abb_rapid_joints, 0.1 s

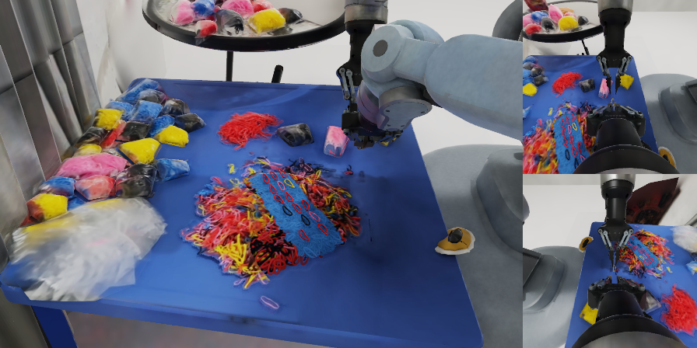R joints -20 37 -53 109 22 -27 -28, 287 -23 59, 0 58 -82, 100 0 1, 16. L joints 38 -42 30 -109 -7 32 43, 288 20 59, 0 -57 -82, -100 0 0, 7. Camera 420 707 558, 4 -77 -64, -100 -6 1
T_ROB_R: MoveAbsJ [-20.1,37.0,-52.6,109.0,22.5,-27.2,-28.3], vmax, fine, tool0;
T_ROB_R: g_MoveTo 15.6;
T_ROB_L: MoveAbsJ [38.3,-41.6,29.7,-109.1,-7.0,32.1,42.6], vmax, fine, tool0;
T_ROB_L: g_MoveTo 6.6;

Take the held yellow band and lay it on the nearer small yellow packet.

T_ROB_R: MoveAbsJ [-20.2,37.4,-52.6,109.0,22.5,-27.7,-28.1], vmax, fine, tool0;
T_ROB_R: g_MoveTo 16.7;
T_ROB_L: MoveAbsJ [38.3,-41.6,29.6,-109.1,-7.0,32.1,42.6], vmax, fine, tool0;
T_ROB_L: g_MoveTo 0.2;
